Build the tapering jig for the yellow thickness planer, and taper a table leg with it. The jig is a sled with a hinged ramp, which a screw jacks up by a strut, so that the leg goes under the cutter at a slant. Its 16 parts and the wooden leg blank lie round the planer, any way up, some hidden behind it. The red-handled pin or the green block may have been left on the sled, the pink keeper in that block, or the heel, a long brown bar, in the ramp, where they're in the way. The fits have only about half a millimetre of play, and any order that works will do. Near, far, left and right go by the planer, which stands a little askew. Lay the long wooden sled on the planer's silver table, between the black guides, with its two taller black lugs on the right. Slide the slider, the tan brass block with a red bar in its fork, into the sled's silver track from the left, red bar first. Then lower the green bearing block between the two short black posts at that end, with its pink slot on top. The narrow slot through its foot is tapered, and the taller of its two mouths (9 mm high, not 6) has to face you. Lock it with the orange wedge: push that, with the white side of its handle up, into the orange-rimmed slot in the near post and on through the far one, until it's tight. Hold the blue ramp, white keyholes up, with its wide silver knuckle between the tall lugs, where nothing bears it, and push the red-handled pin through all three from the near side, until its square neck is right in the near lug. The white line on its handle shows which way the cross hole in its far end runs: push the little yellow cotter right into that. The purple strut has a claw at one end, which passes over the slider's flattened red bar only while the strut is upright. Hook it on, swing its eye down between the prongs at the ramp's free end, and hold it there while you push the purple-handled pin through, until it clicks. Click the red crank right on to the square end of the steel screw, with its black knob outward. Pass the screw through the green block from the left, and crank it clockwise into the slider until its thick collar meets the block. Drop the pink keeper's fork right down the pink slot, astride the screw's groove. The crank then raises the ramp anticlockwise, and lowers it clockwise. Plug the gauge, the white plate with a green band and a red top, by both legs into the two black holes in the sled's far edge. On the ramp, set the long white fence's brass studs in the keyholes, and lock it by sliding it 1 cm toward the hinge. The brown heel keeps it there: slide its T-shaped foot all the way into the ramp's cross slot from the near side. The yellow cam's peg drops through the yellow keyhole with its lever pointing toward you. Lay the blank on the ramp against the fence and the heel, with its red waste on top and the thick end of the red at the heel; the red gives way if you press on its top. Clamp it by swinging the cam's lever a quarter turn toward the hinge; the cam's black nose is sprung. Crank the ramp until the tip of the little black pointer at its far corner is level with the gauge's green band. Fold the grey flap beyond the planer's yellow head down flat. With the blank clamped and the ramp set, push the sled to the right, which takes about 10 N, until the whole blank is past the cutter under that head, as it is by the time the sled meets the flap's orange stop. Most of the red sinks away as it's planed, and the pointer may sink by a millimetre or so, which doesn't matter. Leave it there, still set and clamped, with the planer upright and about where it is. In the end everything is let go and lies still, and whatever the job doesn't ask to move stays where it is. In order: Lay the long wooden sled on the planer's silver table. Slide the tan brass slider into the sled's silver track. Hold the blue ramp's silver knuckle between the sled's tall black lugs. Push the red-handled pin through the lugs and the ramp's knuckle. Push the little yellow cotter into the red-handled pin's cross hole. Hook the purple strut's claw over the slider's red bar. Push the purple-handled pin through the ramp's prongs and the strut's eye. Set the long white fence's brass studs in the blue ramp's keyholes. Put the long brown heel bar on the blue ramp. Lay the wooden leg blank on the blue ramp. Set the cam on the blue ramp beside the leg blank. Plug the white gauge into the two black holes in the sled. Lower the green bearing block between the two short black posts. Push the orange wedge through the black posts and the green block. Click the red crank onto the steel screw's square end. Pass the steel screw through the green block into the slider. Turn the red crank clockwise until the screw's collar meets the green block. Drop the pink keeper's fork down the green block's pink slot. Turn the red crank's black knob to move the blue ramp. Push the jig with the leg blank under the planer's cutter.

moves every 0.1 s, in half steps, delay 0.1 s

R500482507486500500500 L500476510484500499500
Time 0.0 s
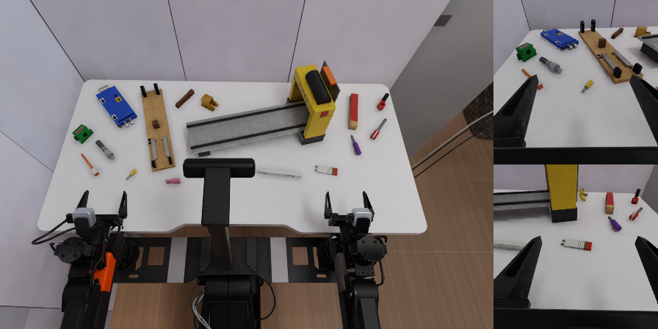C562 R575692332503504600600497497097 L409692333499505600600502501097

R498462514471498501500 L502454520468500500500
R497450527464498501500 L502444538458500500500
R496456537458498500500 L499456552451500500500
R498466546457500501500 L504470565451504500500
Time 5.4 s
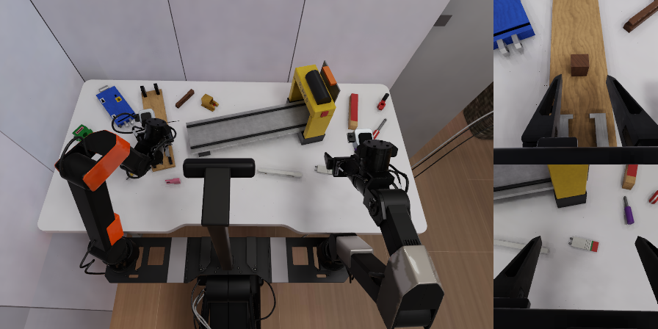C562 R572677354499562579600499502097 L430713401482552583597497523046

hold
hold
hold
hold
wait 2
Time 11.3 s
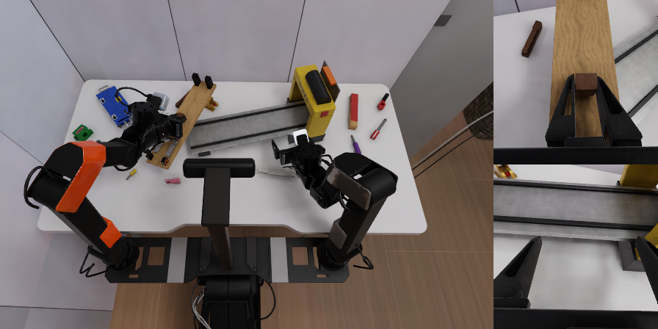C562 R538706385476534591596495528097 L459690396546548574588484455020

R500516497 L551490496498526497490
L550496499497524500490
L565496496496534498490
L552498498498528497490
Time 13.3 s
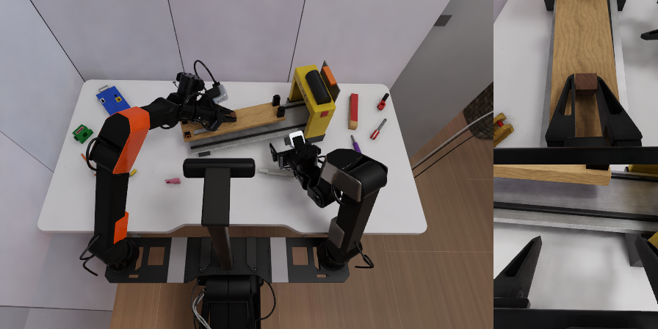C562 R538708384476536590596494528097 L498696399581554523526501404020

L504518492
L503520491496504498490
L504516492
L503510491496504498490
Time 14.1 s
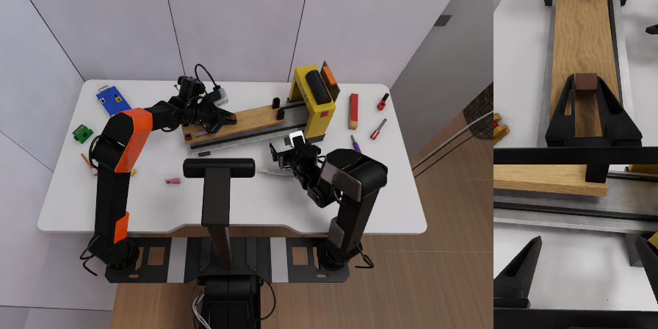C562 R538708384476536590596494528097 L498699398581554522526501403020

L503502493
L501502494
hold
hold
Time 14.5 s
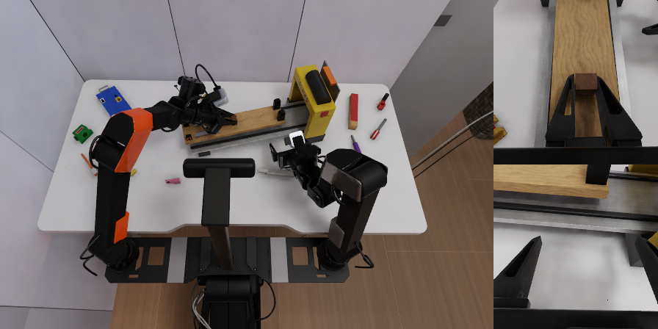C562 R538708384476536590596494528097 L498699398582553521525499403020

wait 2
L498500501
L497500500499502498490
L498506501
L498512504
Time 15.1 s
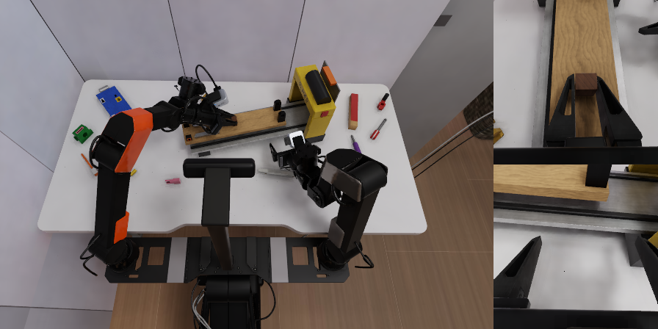C562 R538708384476536590596494528097 L499700397583553519523498403020

L498512504
L498512504
L498512504
L498508504
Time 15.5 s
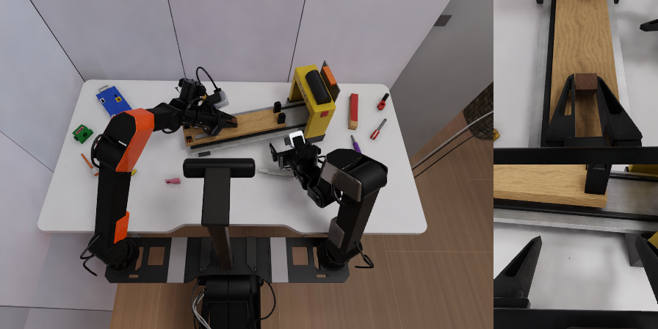C562 R538708384476536590596494528097 L499702397583553519524498403020

L498504504
L498500504
L498498504
L498498504
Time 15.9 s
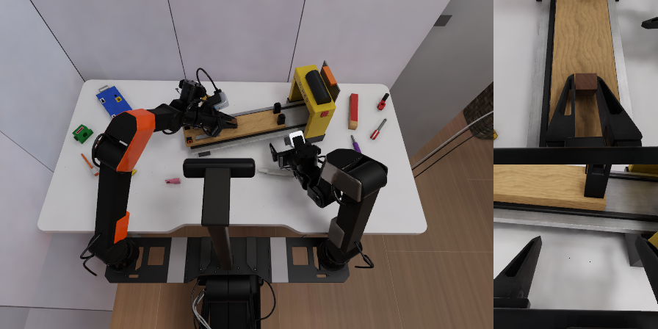C562 R538708384476536590596494528097 L499703397583553519524498403020

L498498504
L498498504
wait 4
L500502500
L498506501503502500490
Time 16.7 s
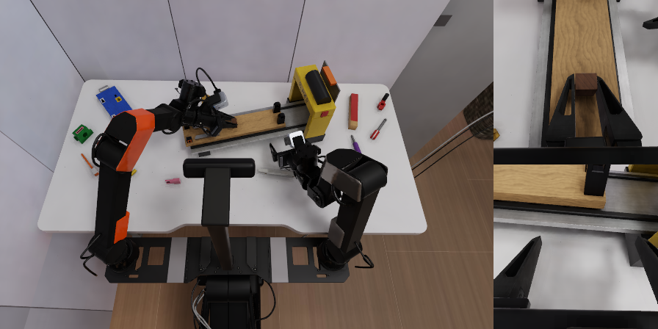C562 R538708384476536590596494528097 L499703397583553519524498403020

L498508501
L500512500
L500514500
L500514500
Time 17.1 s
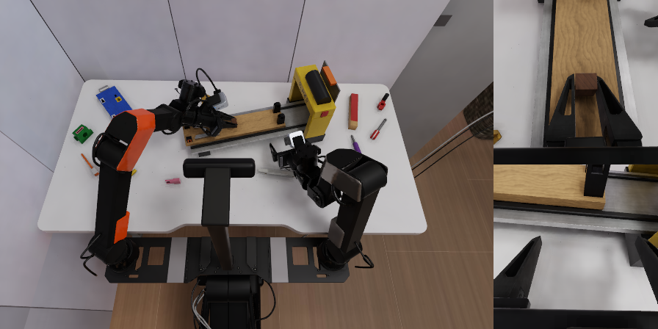C562 R538708384476536590596494528097 L498703398583552519523500403020

L499512498
L499512498
L499510498
L500510500
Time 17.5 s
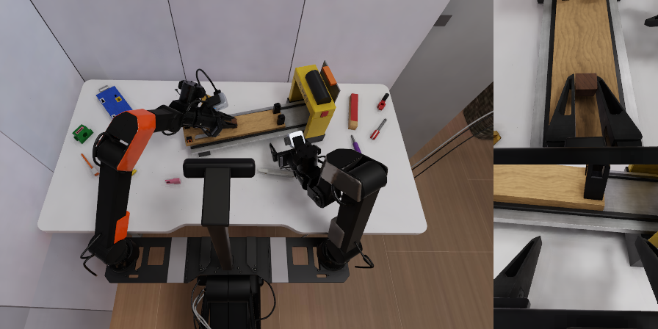C562 R538708384476536590596494528097 L499703398583552519523500403020

L499510498
L499510498
L500510500
L500510500
L499510498
L499508498
L500508500
L500508500
L500508500
L498506501
L497504500
L499504498
L499504498
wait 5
L499508498499498498490
L500514500499498496490
L500510500
L499508498
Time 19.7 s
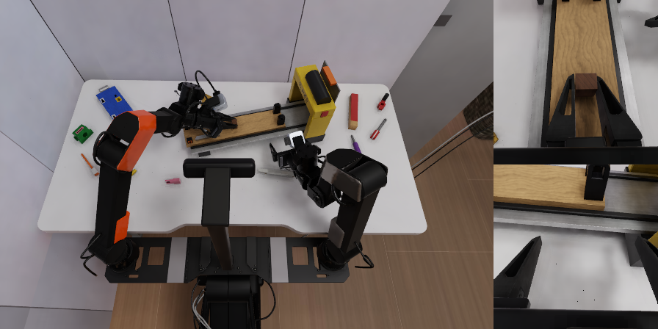C562 R538708384476536590596494528097 L499704397585549520523500403020

L500506500
L500506500
L500506500
L500506500
L500504500
L500504500
L498506501
L498504501
L500504500
L500504500
L500504500
L500504500498500501514
L500504500498500501514
L499506498498500501511
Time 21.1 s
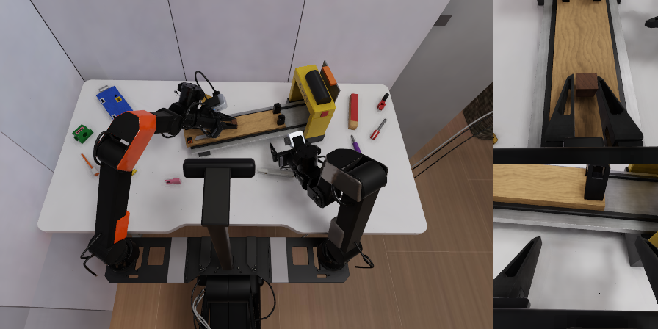C562 R538708384476536590596494528097 L499706398584550520523499403031

L498494497
L499490498
L499490498
L500492497
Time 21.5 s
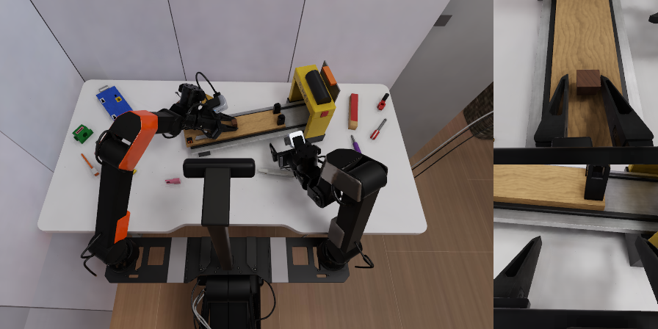C562 R538708384476536590596494528097 L499706398584550520523499403032

L499494498
hold
hold
hold
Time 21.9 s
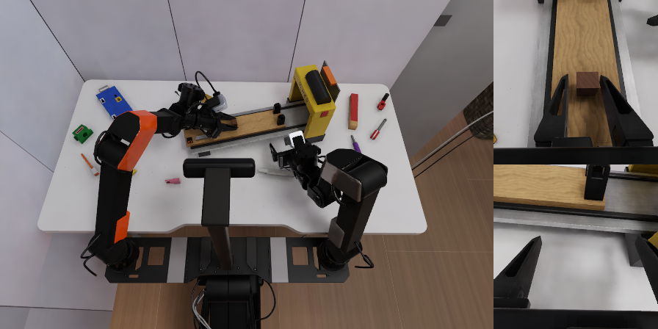C562 R538708384476536590596494528097 L499705398584550520523500403032

hold
L481492494
L463484489
L450474491498498501500
L448468495
L459480521498482504500
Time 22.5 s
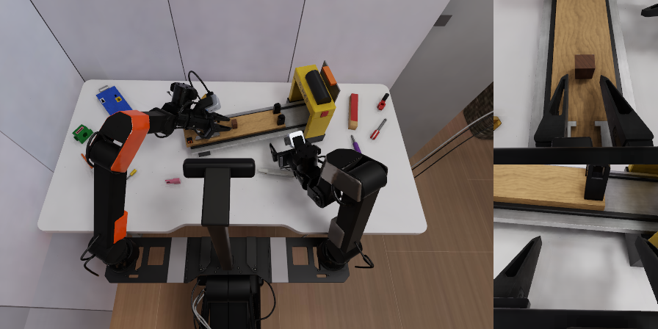C562 R538708384476536590596494528097 L491702396584551520523499403032

L466496546493468507500
L472506554492464510528
L473512555492464510528
L473518555491466508516
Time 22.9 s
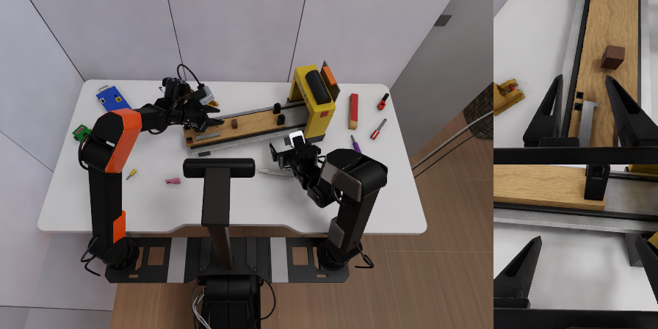C562 R538708384476536590596494528097 L485701405574557536545497411058

L468524556490466510500
L464528557491466511500
L461528556491466511500
L464530554490468510500
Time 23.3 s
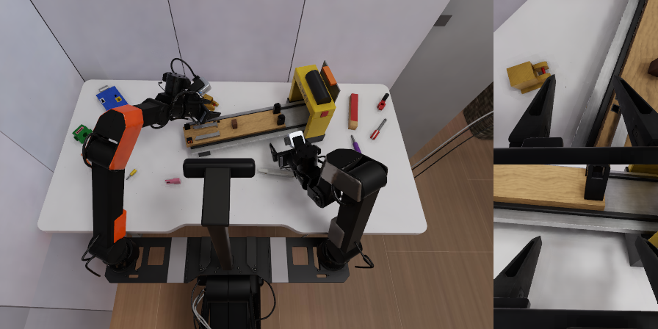C562 R538708384476536590596494528097 L479704416560563549565497424060

L467530547491472508500
L473528538493478507500
L479528529492482506500
L484524526492484503500
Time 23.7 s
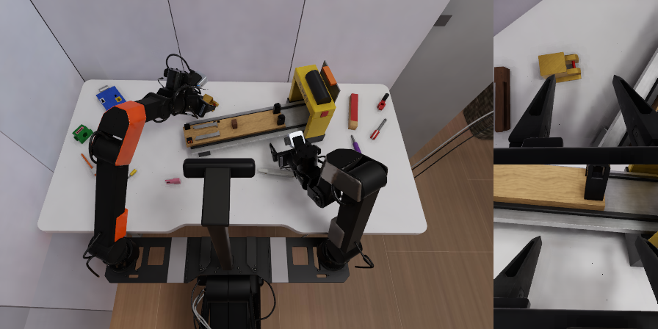C562 R538708384476536590596494528097 L473708423548568555577497436060

L486522522495488503500
L487520516495490503500
L488518514495492503500
L489514515497492502500
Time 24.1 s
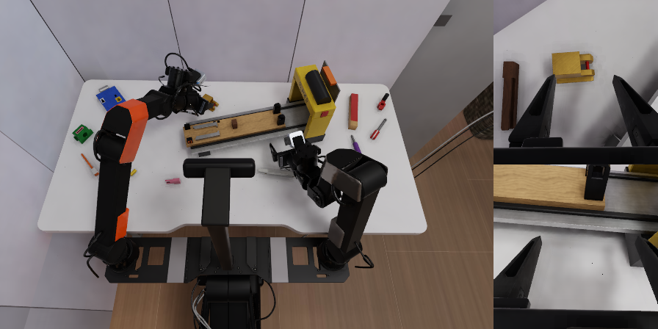C562 R538708384476536590596494528097 L471710426544570556581498441060

L489514515496490501500
L488516514496492501500
L490514510497494502500
L493512505
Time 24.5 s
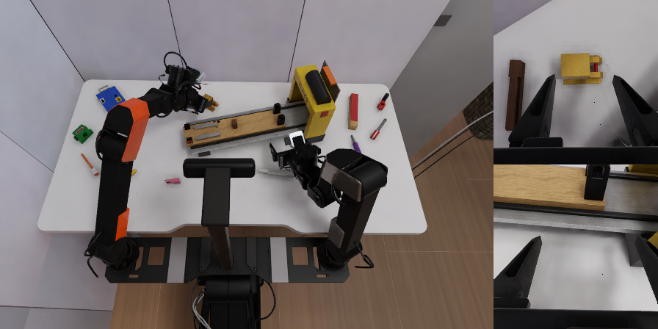C562 R538708384476536590596494528097 L470711429541571557583498444060

L497508502
L498506501
L498506501
L498506501
L498506501
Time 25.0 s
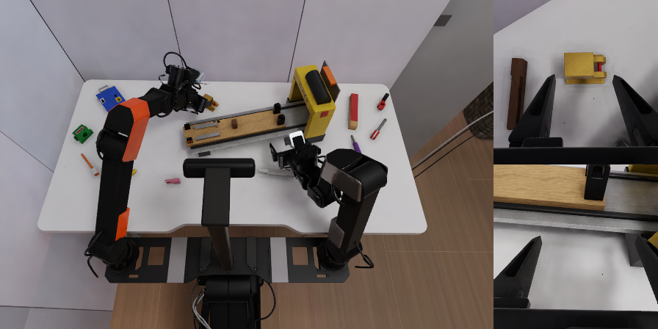C562 R538708384476536590596494528097 L470712429540572557583497445060

hold
hold
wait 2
L501510509
L503516515499500498500
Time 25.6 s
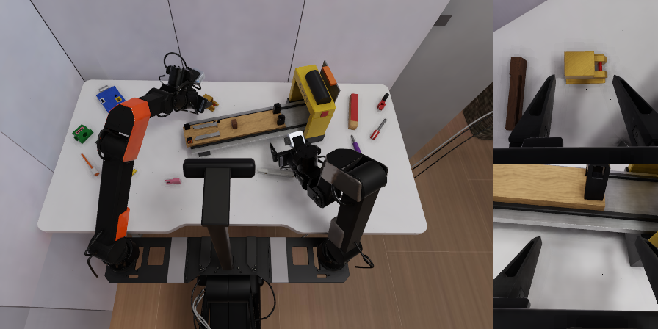C562 R538708384476536590596494528097 L470712429540572557584497445060

L503522515
L502522510
L505518507496500501493
L507514507498500501493
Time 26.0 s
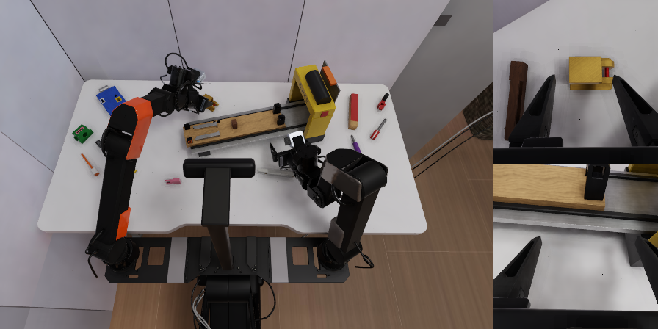C562 R538708384476536590596494528097 L470715432539572557584497446057

L510512508500500500495
L512516506
L511512505
L508508501500502500460
